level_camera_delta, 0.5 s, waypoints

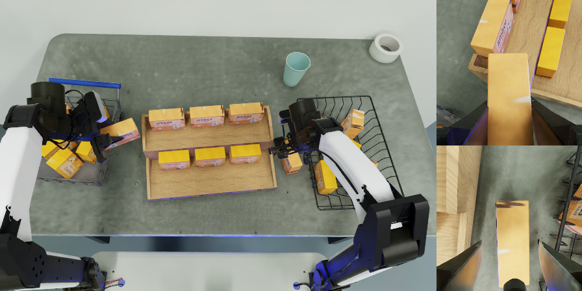R 241 792 373, 2 96 28, 97 -9 23, 51. L -240 682 359, 52 79 33, 41 12 -91, 33. Camera 883, 3 90 43, 100 -3 0

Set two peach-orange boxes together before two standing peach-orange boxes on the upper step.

R502539517505503495501 L500500500500500500486
